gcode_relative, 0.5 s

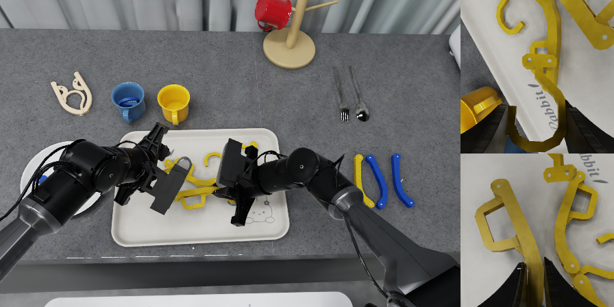R 274 -46 67, 14 66 -74, 97 -24 -2, 12. L 317 78 110, 46 -28 -85, -68 51 -53, 46. Camera 12 -16 745, 45 -7 -89, -5 -100 6

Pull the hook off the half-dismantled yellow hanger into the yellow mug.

T1 G91 G1 X-0.8 Y-0.3 Z-0.5 A-0.1 B0.1 C0.0 S0.0
T2 G91 G1 X24.3 Y6.7 Z10.9 A16.7 B-8.2 C-8.8 S1.4
